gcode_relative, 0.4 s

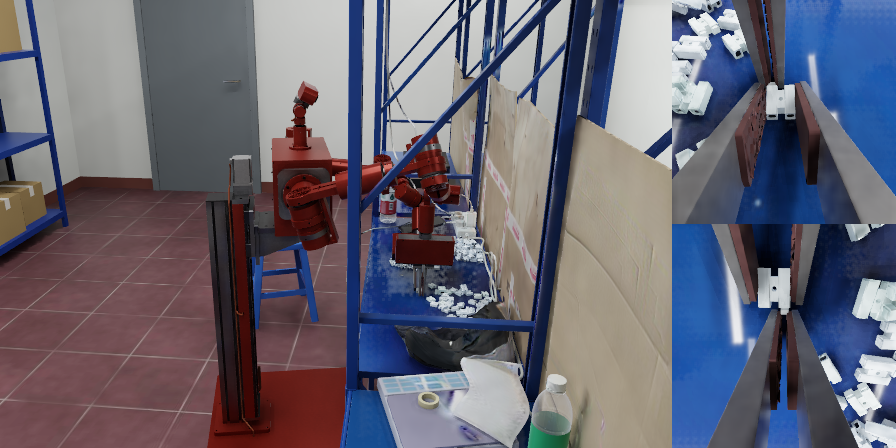R 388 -230 15, -1 0 -100, 98 -18 -1, 2. L 388 -197 16, -15 -78 -61, -98 19 0, 16. Base. Camera -24 -1786 804, 10 93 -34, 99 -10 0

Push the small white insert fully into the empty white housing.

T1 G91 G1 X0.1 Y1.0 Z-0.1 A0.0 B0.0 C0.0 S17.4
T2 G91 G1 X0.0 Y0.0 Z0.0 A0.0 B0.0 C0.0 S8.1
